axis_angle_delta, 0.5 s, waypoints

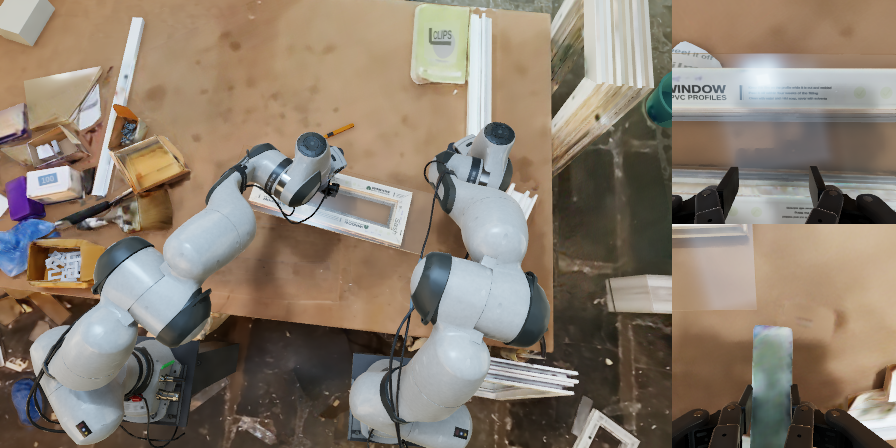R 594 -554 88, -5 -9 -99, 98 -21 -3, 34. L 554 -92 73, 0 1 -100, -19 -98 -1, 64. Camera 172 -177 1253, 24 1 -97, 8 -100 1

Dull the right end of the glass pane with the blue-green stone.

right position: -3.6 -2.6 -4.4; rotation: 0.97 -0.25 0.01 25.9; gripper: 0.0
left position: -0.2 2.6 5.9; rotation: 0.88 0.30 -0.36 0.2; gripper: 6.4
